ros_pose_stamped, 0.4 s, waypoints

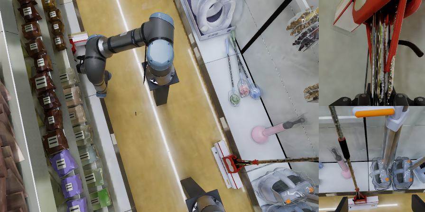R 373 -426 1067, 46 -2 -89, -2 -100 1, 88. L -608 782 192, -74 49 -46, 56 7 -83, 26. Camera -118 2 1645, 6 18 -98, 95 -30 0
right_pose: {position: {x: 0.3733, y: -0.4259, z: 1.0674}, orientation: {x: 0.972, y: -0.008, z: 0.236, w: 0.007}}
right_gripper: {position: 0.0876}
left_pose: {position: {x: -0.6076, y: 0.7819, z: 0.1923}, orientation: {x: -0.664, y: -0.537, z: 0.159, w: 0.496}}
left_gripper: {position: 0.0262}

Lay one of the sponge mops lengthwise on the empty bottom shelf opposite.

right_pose: {position: {x: 0.3733, y: -0.4259, z: 1.0675}, orientation: {x: 0.972, y: -0.008, z: 0.236, w: 0.007}}
left_pose: {position: {x: -0.6269, y: 0.7808, z: 0.1855}, orientation: {x: -0.669, y: -0.545, z: 0.147, w: 0.484}}
left_gripper: {position: 0.0002}
